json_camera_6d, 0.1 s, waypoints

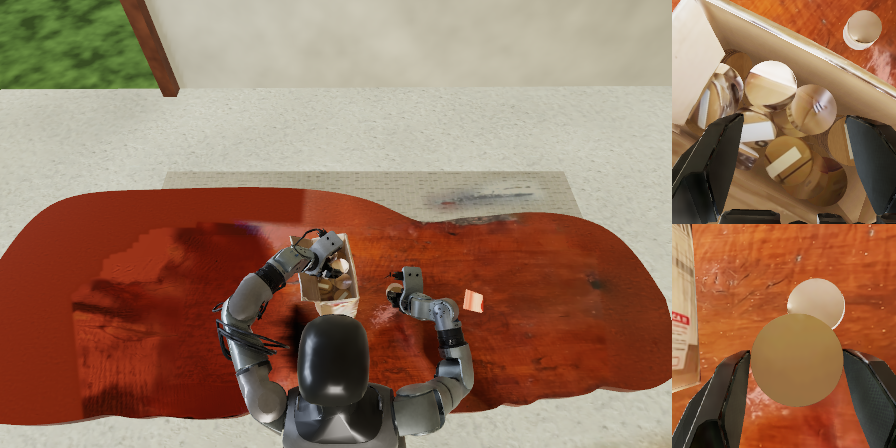R 174 200 1102, -19 -1 98, 98 11 19, 49. L -10 113 1065, 50 19 85, 58 65 -49, 60. Camera 1117, -2 -57 -82
{"right": {"position": [0.174, 0.200, 1.102], "rotation": [0.107, -0.994, 0.015, 0.977, 0.108, 0.186], "gripper": 0.049}, "left": {"position": [-0.010, 0.113, 1.065], "rotation": [0.639, -0.738, -0.216, 0.584, 0.648, -0.489], "gripper": 0.060}}

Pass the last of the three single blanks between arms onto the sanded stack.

{"right": {"position": [0.178, 0.198, 1.105], "rotation": [0.068, -0.998, 0.015, 0.992, 0.069, 0.109], "gripper": 0.043}, "left": {"position": [-0.017, 0.111, 1.071], "rotation": [0.625, -0.762, -0.171, 0.624, 0.619, -0.477], "gripper": 0.060}}
